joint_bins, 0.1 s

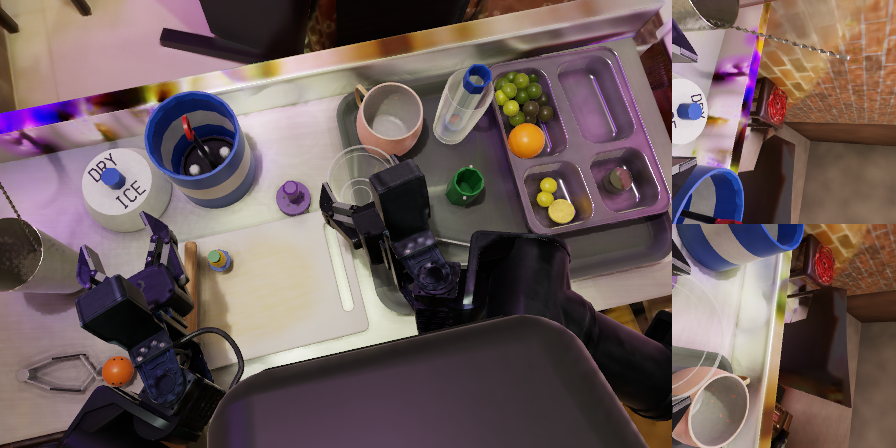R joints 8 -32 38 -142 -46 42 -56, 354 -57 157, 85 18 -50, 20 -98 -1, 85. L joints 39 31 -17 -147 25 18 59, 327 239 191, 90 33 -29, 34 -94 0, 69. Camera 152 15 821, 22 -4 -98, -20 -98 0

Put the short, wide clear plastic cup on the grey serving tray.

131 128 126 129 131 125 129 164 128 128 128 128 128 128 128 167
